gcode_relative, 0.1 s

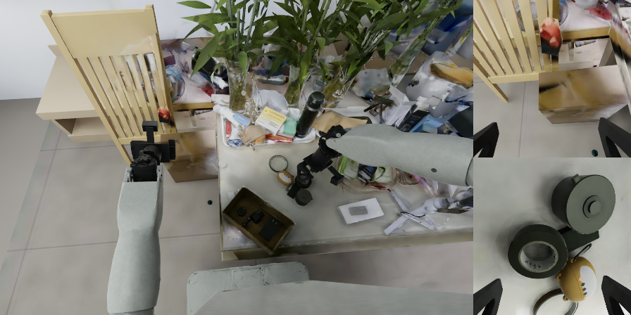R 475 -251 497, -18 27 -94, -47 82 33, 87. L 596 288 611, 78 8 -62, -1 -99 -14, 89. Base. Head -6 63. Camera 162 52 1324, 44 -5 -90, -10 -100 1

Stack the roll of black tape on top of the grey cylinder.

T1 G91 G1 X-0.4 Y-6.8 Z-3.0 A-1.6 B0.2 C-0.3 S87.7
